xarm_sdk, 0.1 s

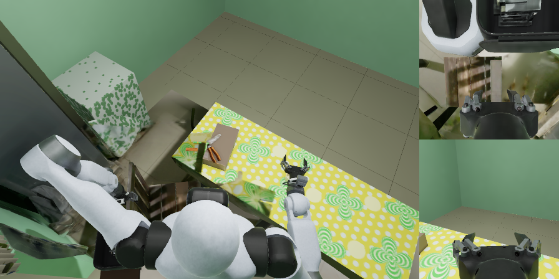R 493 -417 876, 94 -20 -28, -20 -98 3, 90. L 251 406 728, 1 -11 -99, -18 98 -11, 58. Camera -102 -11 1965, 52 3 -85, 5 -100 0
right.set_servo_cartesian([492.5, -417.5, 876.2, 174.5, -73.9, -6.1])
right.set_gripper_position(850)
left.set_servo_cartesian([251.3, 406.3, 727.7, -173.8, -0.3, -169.8])
left.set_gripper_position(548)

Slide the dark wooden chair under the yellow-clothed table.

right.set_servo_cartesian([492.5, -417.4, 876.1, 174.6, -73.9, -6.2])
left.set_servo_cartesian([287.6, 411.2, 720.1, -170.2, -0.2, -169.3])
left.set_gripper_position(562)
